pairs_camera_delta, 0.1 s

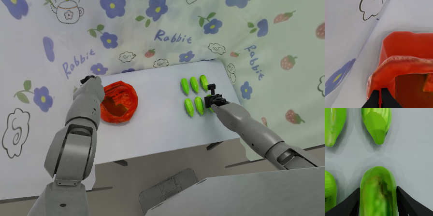R 310 -56 1041, 5 -20 98, 98 -18 -9, 46. L -400 -51 951, -31 30 90, 75 -51 43, 2. Base. Head -26 65. Camera 954, 0 -42 -91

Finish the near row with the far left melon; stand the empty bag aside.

R: position x=+0 y=-2 z=+1 rotation rx=+0.1 ry=+0.0 rz=+0.1 grip=+15 | L: position x=+0 y=-2 z=+1 rotation rx=+0.1 ry=+0.0 rz=+0.0 grip=+38 | base forward=+0 left=+0 turn_left=+0.0 | head pan=+0.0 tilt=-0.1
